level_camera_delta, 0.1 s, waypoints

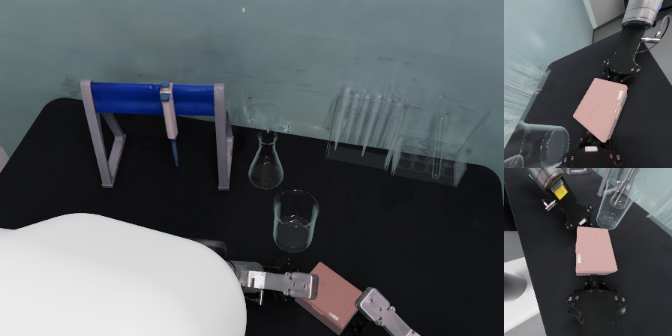R 210 965 364, -45 65 61, 69 -19 70, 0. L 103 963 453, 71 65 28, -8 46 -88, 0. Camera 983, 0 79 61, 100 0 0

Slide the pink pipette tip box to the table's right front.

R533496514500504501500 L532498496496495496500
